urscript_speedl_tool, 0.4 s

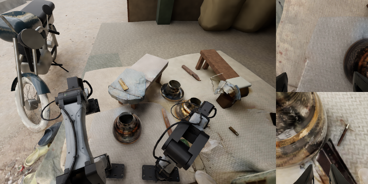R 398 703 389, 44 81 39, 77 -11 -63, 21. L -260 537 352, -18 91 38, 93 3 36, 79. Camera 802, 0 74 67, 100 -1 0

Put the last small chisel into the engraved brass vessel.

speedl(in_tool([0.042, 0.082, 0.081, -0.14, 0.18, 0.39]), a=5) # right
rq_move(199) # right
speedl(in_tool([0.000, 0.000, 0.000, 0.00, 0.00, 0.00]), a=5) # left
rq_move(48) # left
